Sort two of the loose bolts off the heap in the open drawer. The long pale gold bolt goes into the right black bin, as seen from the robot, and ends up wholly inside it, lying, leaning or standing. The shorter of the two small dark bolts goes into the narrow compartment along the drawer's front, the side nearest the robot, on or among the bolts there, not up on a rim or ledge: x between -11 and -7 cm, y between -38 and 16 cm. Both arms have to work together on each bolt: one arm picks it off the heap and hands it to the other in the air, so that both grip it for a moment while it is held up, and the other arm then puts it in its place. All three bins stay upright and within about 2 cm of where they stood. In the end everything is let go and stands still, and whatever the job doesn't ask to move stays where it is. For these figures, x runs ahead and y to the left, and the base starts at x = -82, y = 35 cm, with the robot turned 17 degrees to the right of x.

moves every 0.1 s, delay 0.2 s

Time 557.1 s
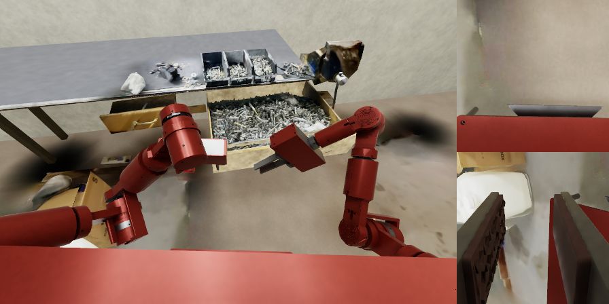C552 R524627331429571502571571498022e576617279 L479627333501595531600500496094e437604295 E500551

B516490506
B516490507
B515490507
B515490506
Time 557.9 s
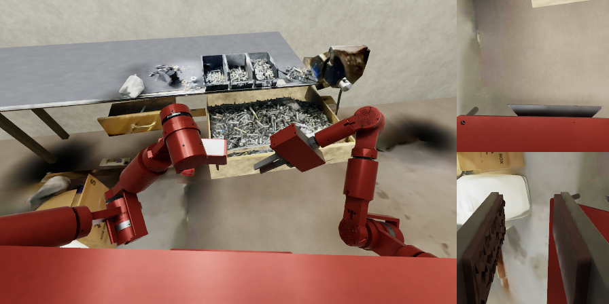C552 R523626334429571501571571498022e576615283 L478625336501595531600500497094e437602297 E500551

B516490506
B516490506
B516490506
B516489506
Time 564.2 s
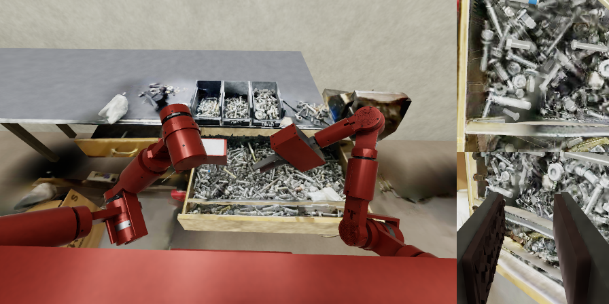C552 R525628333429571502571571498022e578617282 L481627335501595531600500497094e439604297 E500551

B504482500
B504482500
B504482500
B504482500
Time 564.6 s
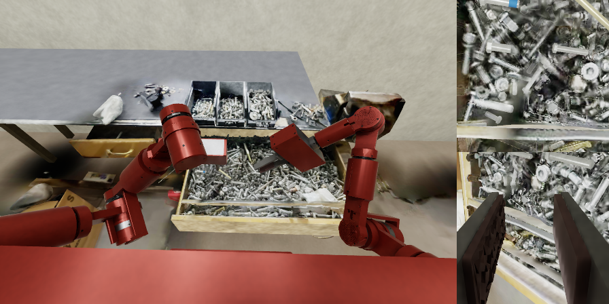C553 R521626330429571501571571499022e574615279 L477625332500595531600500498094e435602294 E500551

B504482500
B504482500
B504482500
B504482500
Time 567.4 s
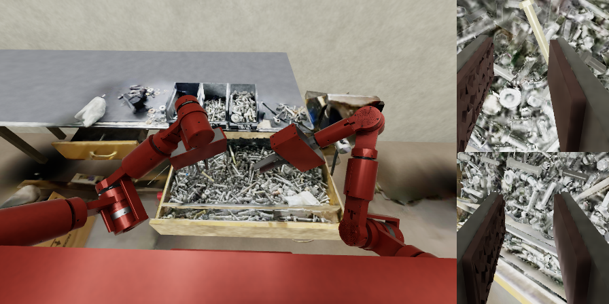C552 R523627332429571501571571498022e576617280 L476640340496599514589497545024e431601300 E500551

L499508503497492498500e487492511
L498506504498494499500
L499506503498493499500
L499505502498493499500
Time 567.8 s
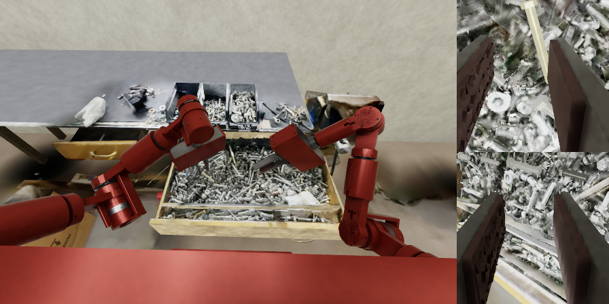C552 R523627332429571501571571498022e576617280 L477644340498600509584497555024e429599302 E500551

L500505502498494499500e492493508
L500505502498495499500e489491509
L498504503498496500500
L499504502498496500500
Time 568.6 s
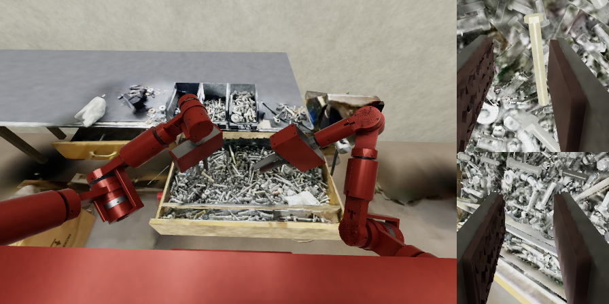C552 R523627332429571501571571498022e576617280 L476648342499600503575498567024e427597304 E500551

L500504502499496499500
L500504501499496499500
L499503501498496499500
L499503502498496499500e495494505
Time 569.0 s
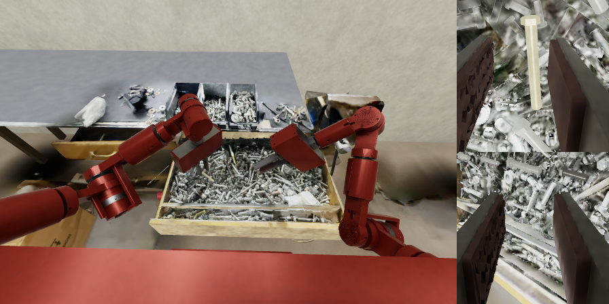C552 R523627332429571501571571498022e576617280 L476649343500600502571499571024e425596306 E500551

L500504502499496499500e494494505
L499502502
hold
hold
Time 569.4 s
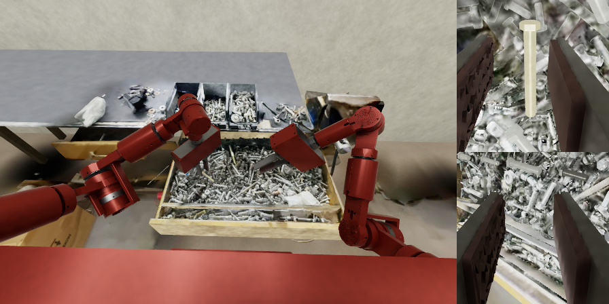C552 R523627332429571501571571498022e576617280 L476651343501600500567500574024e424595306 E500551

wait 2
L501502500500499500500
L502503500500498501500
L502503500
L502503500499498500500
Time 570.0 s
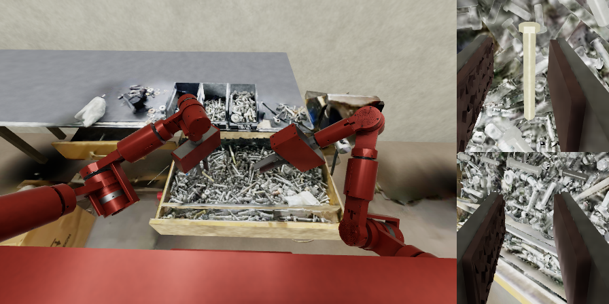C552 R523627332429571501571571498022e576617280 L475652344500600500565500576024e424595306 E500551

L502504500
L502504499500498500500
L502503499
L502503500500498500500e498497502
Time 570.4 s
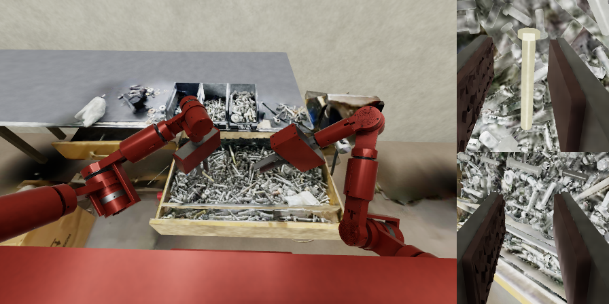C552 R523627332429571501571571498022e576617280 L476653344500600499563501577024e425595306 E500551

L502504500e499496502
L501502500
L500502500
L500503500
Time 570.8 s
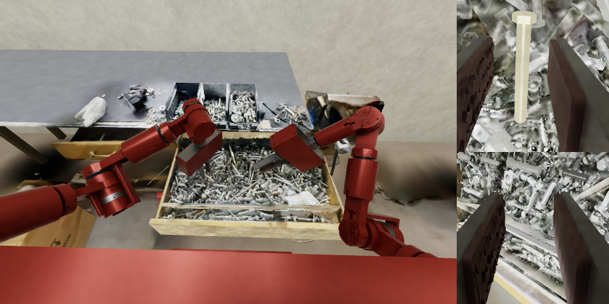C552 R523627332429571501571571498022e576617280 L478654343500600499562501578024e425595306 E500551

L501504500
L500505500
L500504500
L500503500
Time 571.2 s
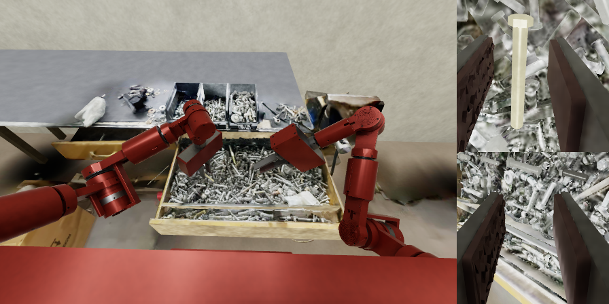C552 R523627332429571501571571498022e576617280 L478655343500600499562500578024e425595306 E500551

L500503500
L500504500
L500504500
L500500500
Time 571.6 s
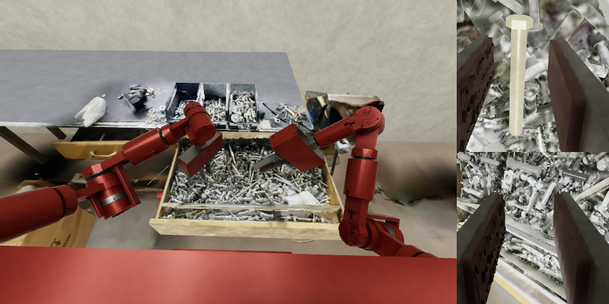C552 R523627332429571501571571498022e576617280 L478657343500600499562500578024e425595306 E500551

L500500500
L500500500
L500499500
L500498499
L499498499
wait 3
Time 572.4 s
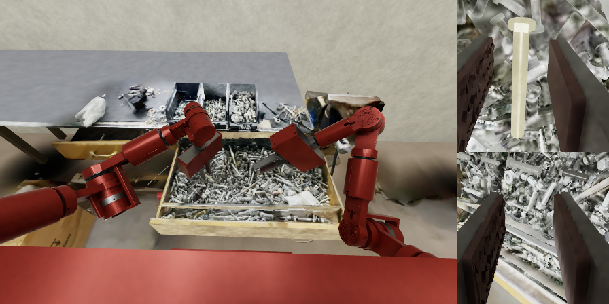C552 R523627332429571501571571498022e576617280 L477657343500600500562500578024e425596306 E500551

hold
L500499500500500500477
L500500500500500500477
L500500500500500500491
L500499500500500500495
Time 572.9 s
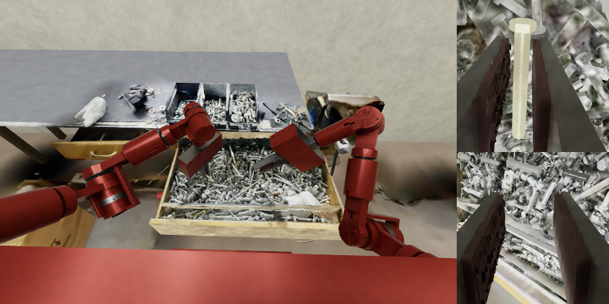C552 R523627332429571501571571498022e576617280 L477657343500600500562500578006e425596306 E500551

L500500500500500500495
L500500500500500500495
R499498500 L501493500
R498497499 L501488500
R498497499 L501486500500501499495
R497497499 L501485500
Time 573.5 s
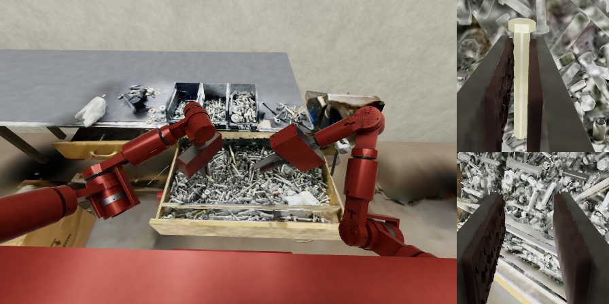C552 R523627332429571501571571498022e576617281 L477655343499600499562501578006e425595306 E500552

R497497499e508500503 L500485500
R497498499e511501504 L500488500
R498497500 L503488499501503498495
R497496499 L505487498502505496495
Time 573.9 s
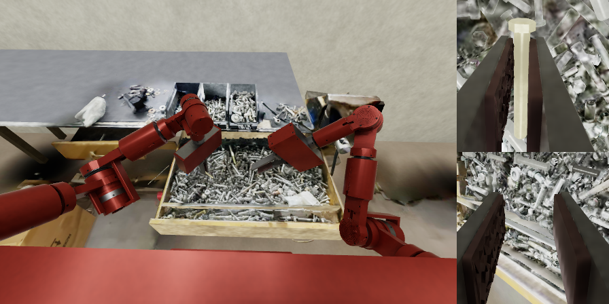C552 R521626331429571501571571498022e577616281 L477650343500600499563500578006e424593307 E500552

R496496499 L504486498502505496495
R496496499 L503488499502504497495
R495495498 L506489498503506495495
R495494498e506499504 L508489497503508493495
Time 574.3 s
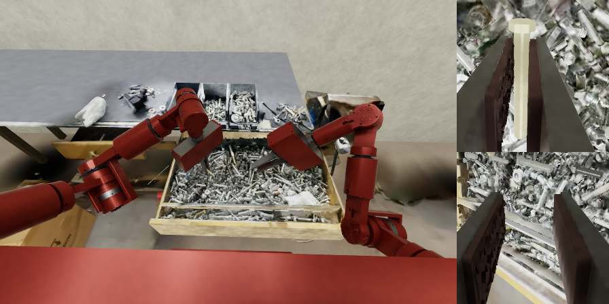C552 R520625331429571501571571498022e578616282 L480644342506600502568494573006e423593308 E500552

R495495498e508499505 L508490497503508493495
R496495499 L509490497504509493495e486502501
R495494498 L509490497504509492495e486502501
R494494498500501500500 L508490497503509493495
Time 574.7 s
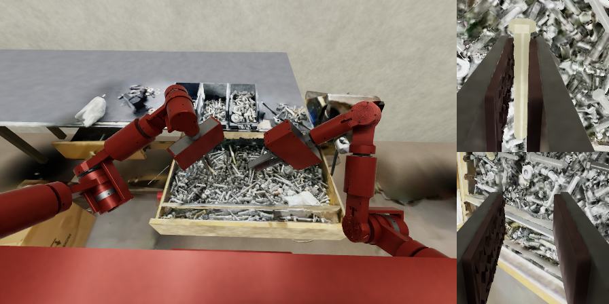C552 R518623330429571501571571498022e578615283 L483639341517598505575483564006e419595308 E500552

R494495498 L509490497503509493495
R495495498e505498505 L510490497504509492495
R495495498e508497506 L508490497504509492495
R495495499 L508490496503509493495
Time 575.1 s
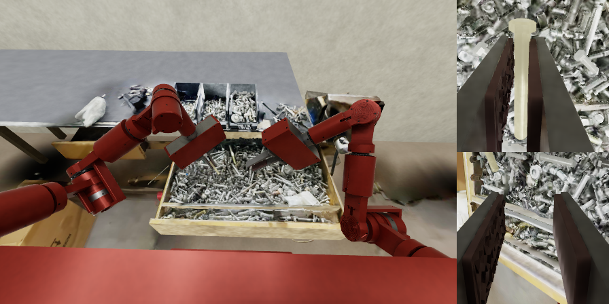C552 R515620329429571501571571497022e577615284 L487635340529595507581471552006e415596308 E500552

R495494499 L509490496503509493495
R495494499 L509490497504508492495
R495495498 L509490497504508492495
R494495498e504497505 L509490496503509493495
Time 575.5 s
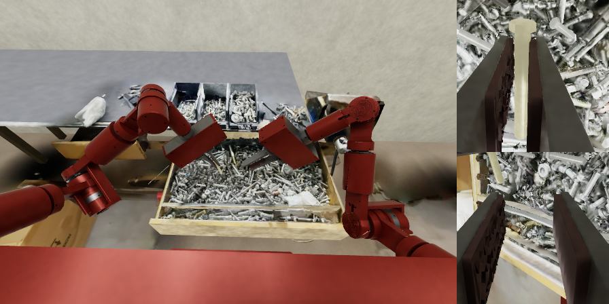C552 R513618329429571502571571497022e578614285 L491630338541591507583460539006e411598307 E500552

R494494498e506497506 L508490496503509493495
R496494499 L508490497503508493495
R496496499 L508491497503508493495
R496496499 L507491497503507494495
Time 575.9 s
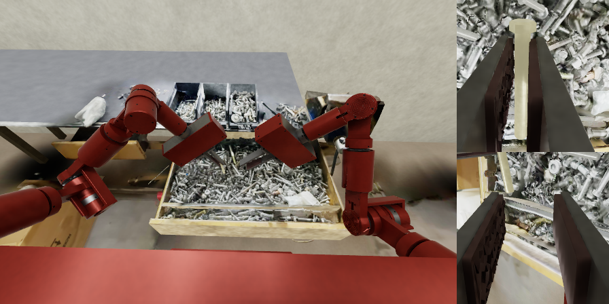C552 R511616328429571502571571497022e578613287 L495626336552585505582448524006e408600306 E500552

R496496499 L506493498502505495495
R496496499 L505494498502505496495
R497497499e507498505 L505494498502505496495
R498497499e509498505 L505494498502505496495
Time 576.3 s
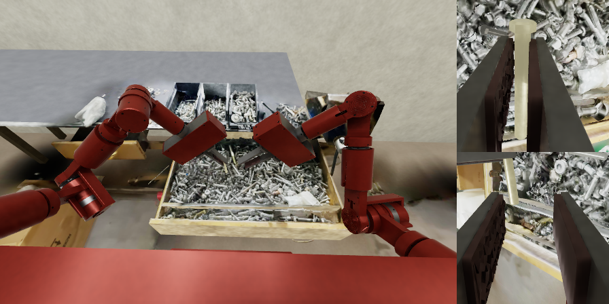C552 R510614328429571502571571497022e578612287 L497623335558581503580442516006e407601305 E500552

R499497500500501499500 L504495498502504496495
R498497499 L504495498501504497495
R497498499 L503496499501504497495e495498501
R498499499 L502497499501502498495
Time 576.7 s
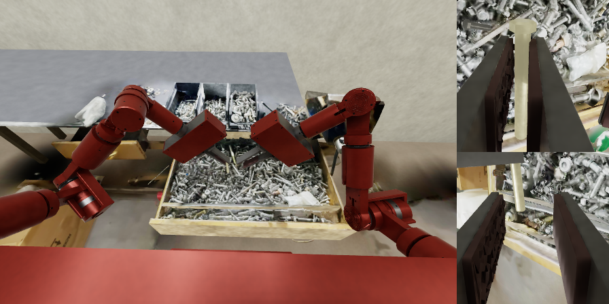C552 R509613328430571502571570496022e579611289 L499621334563578501578438510006e405601305 E500552

R499499499e506499503 L502497499501502498495
R499498500e507499504 L503496499501503497495
R499498500 L503497499501503498495
R498498499 L503497499501503498495
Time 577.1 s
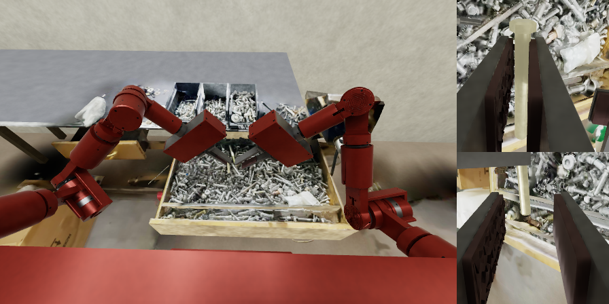C552 R508612327430571502571570497022e580611289 L500619334566575499575434505006e404601305 E500552

R498498500 L503496499501503497495
R498498500 L503496499501503497495
R498498499 L503496499501502498495
R498498499e505499503 L503496499501502498495
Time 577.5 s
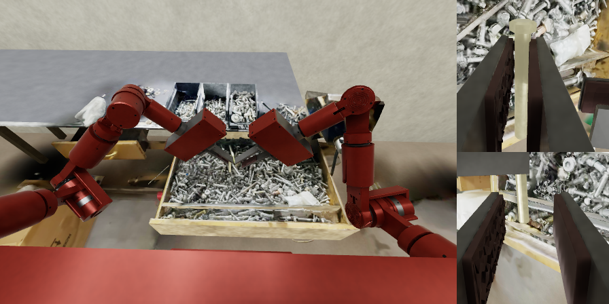C552 R507612327430571502571570497022e580610290 L501618333568573498573432501006e404601305 E500552

R498498500e506498503 L503497499501503498495
R499498500 L502498499501503498495
hold
hold
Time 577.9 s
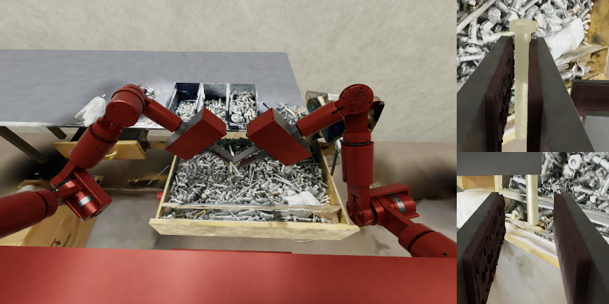C552 R506611327430571502571570497022e581610291 L502617333570571496571430497006e404601305 E500552

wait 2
R499501500
R498503500
R497503500
R497503499
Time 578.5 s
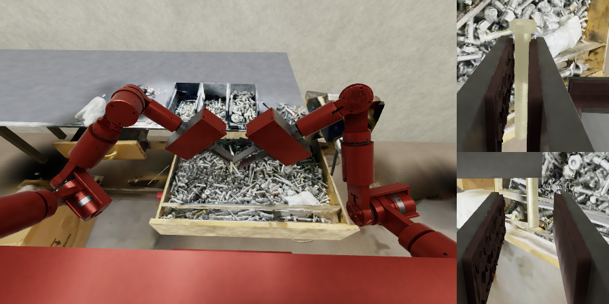C552 R506611327430571503571570497022e581610291 L503617333570571496571429497006e404601305 E500552

R497503499
R497503500
R497503500
R497503499
